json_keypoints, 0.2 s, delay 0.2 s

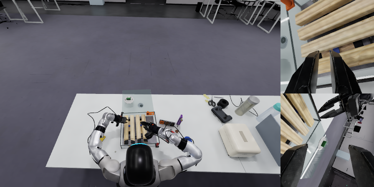R 280 -33 234, 54 73 -43, 17 41 90, 50. L 362 89 143, 17 -67 -72, -90 20 -40, 13. Camera -108 13 1027, 65 -3 -76, -3 -100 2
{"right": {"points": [215.4, -120.3, 285.5, 274.0, -47.3, 202.6, 285.6, -18.8, 265.5]}, "left": {"points": [341.1, 169.1, 229.8, 346.8, 92.3, 136.3, 376.4, 85.6, 149.4]}}

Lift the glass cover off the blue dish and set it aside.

{"right": {"points": [216.0, -140.0, 295.4, 286.0, -64.2, 225.0, 307.9, -55.5, 290.4]}, "left": {"points": [344.0, 182.7, 220.9, 355.5, 88.1, 146.3, 385.9, 90.4, 154.8]}}
